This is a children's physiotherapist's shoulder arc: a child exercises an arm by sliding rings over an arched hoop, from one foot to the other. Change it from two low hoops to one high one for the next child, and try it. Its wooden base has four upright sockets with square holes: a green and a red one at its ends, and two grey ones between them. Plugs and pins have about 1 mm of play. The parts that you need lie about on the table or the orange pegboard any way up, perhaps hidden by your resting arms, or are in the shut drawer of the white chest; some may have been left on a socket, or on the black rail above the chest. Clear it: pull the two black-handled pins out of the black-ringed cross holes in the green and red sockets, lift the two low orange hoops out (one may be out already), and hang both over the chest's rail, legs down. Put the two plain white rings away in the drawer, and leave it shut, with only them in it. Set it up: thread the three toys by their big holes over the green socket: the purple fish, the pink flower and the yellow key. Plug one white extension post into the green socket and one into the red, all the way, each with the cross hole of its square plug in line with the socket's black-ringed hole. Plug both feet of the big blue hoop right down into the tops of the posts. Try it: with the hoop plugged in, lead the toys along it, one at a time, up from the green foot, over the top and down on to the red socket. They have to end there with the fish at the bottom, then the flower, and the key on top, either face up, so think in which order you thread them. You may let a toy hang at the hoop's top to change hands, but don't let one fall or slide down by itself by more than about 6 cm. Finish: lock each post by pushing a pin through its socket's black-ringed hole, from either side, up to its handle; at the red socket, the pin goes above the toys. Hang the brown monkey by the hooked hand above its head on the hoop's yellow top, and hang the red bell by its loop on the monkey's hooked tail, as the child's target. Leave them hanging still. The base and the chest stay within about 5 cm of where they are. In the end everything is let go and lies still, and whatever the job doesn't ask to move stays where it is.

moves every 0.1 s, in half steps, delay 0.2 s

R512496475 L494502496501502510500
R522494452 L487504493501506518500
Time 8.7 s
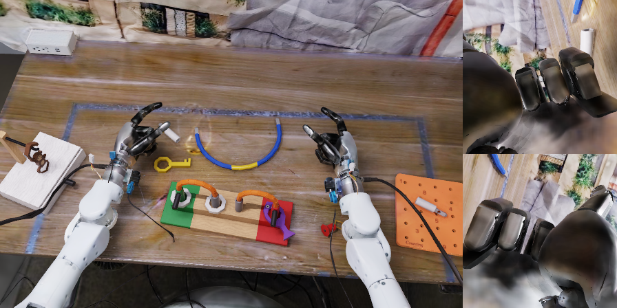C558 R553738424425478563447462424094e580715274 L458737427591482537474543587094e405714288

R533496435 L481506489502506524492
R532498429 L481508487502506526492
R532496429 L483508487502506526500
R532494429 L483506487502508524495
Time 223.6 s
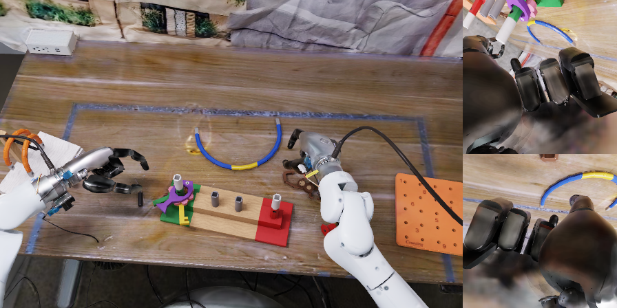C558 R534742402461588526466513407032e590708276 L448730380585549482521499598041e390709272

R441526519488486477500
R445522514488488481500e475480568
R445524514490488481500e469478569
R443534517488488477500
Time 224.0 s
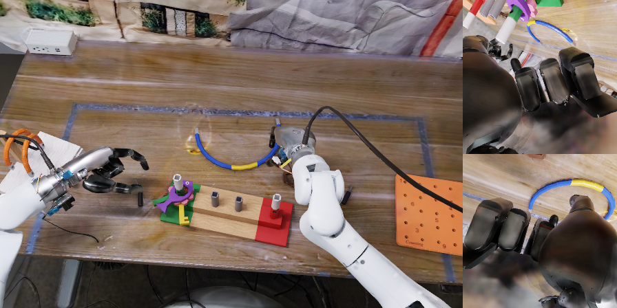C558 R523745405471594516475509403032e585705291 L448730380585549482521499598041e390709272

R445532512488488479500
R453530512490488481500
R461530513492490481500
R463530511493492483500
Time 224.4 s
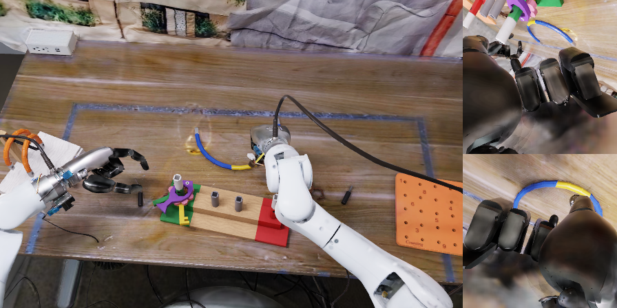C558 R514751408484598508484505401032e578702302 L448730380585549482521499598041e390709272

R469526509495494486500
R480516506497496492500
R484514503497496492500
R486514503495496492500
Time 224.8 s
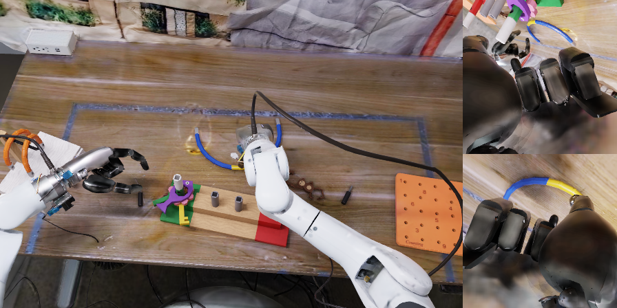C558 R508756409492600504488503401032e572700308 L448730380585549482521499598041e390709272

R486512503495496492500
R488510505498498494500
R488510505500498494500
R488512503498496494500
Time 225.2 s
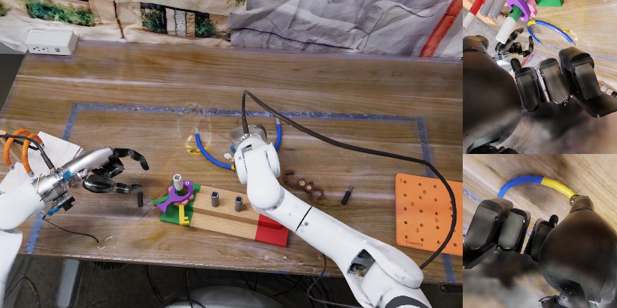C558 R506758410496600501490501400032e568699310 L448730380585549482521499598041e390709272

R488510501498496494500
R494506502
R496502500
hold
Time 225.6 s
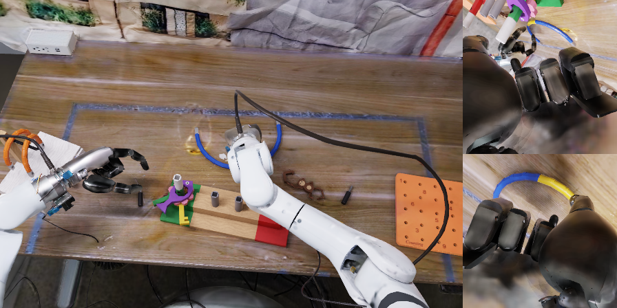C558 R504760410499600500492500400032e566698312 L448730380585549482521499598041e390709272

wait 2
R498506500
R500512500
R500516500
R500520498
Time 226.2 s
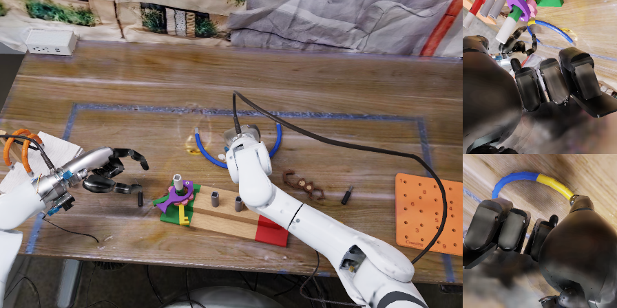C558 R504760411500600500492500400032e565698312 L448730380585549482521499598042e390709272

R498516496
R498516496
R498516498
R500520496
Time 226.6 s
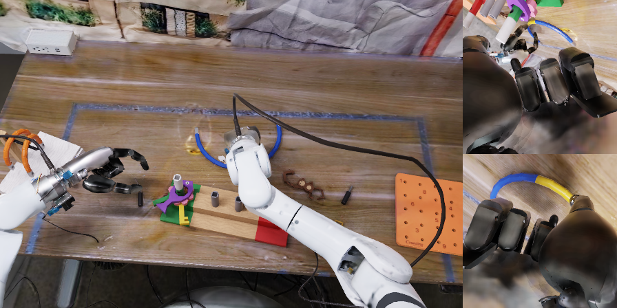C558 R504763411500600500492500400032e565699311 L448730380585549482521499598042e390709272

R500520496
R498520496
R498520496
R500516496
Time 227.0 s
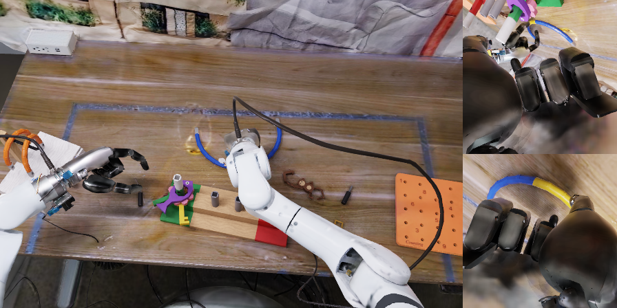C558 R504766411500600500492500400032e564700311 L448730380585549482521499598042e390709272

R500516496
R498516498
R498518498
R500518496
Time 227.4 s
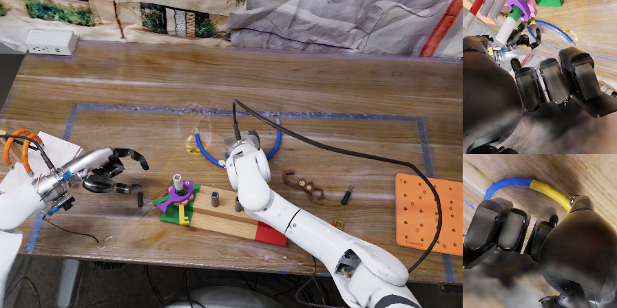C558 R504768411500600500492500400032e563700310 L448730380585549482521499598042e390709272

R500516496
R498516496
R498510496
R500500500
